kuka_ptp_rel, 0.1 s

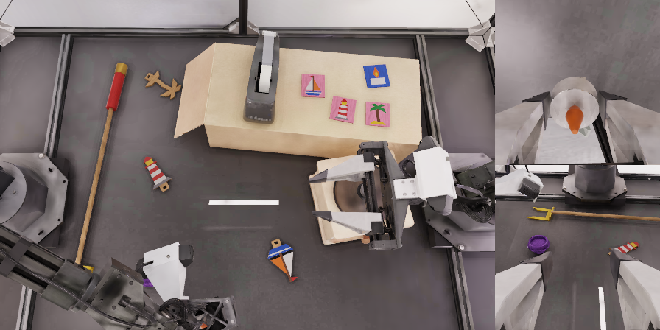R joints 15 -30 62 33 -26 -30, -39 -114 253, -2 99 -17, 100 2 2, 43. L joints -32 18 11 5 52 -141, -223 72 80, -4 -19 -98, 29 -94 17, 35. Camera -161 4 795, 30 -1 -95, 0 -100 1

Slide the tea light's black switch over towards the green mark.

R: PTP_REL {A1 -0.83, A2 3.30, A3 -1.83, A4 -3.17, A5 -1.02, A6 3.10}
R: GRIP(41.6)
L: PTP_REL {A1 1.74, A2 -2.44, A3 3.14, A4 0.25, A5 -4.29, A6 6.89}
L: GRIP(20.1)
